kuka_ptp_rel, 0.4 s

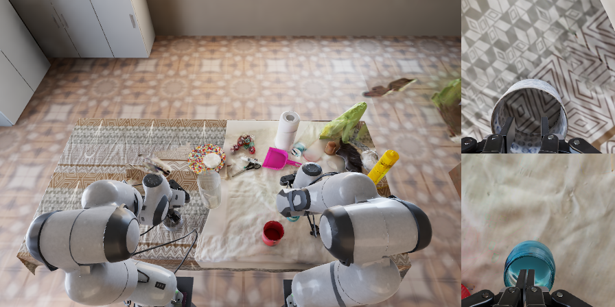R joints 9 -4 -3 -163 0 158 -12, 361 -264 69, 0 0 -100, 30 -96 0, 4. L joints -12 -10 12 -171 9 162 34, 315 293 62, 0 1 -100, -68 -73 -1, 31. Camera -153 -9 1253, 57 3 -82, 3 -100 -2

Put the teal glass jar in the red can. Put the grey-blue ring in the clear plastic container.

R: PTP_REL {A1 0.01, A2 2.25, A3 0.09, A4 0.08, A5 0.42, A6 2.16, A7 -0.31}
R: GRIP(3.9)
L: PTP_REL {A1 -0.75, A2 3.01, A3 0.45, A4 0.18, A5 -1.15, A6 2.80, A7 0.80}
L: GRIP(30.0)
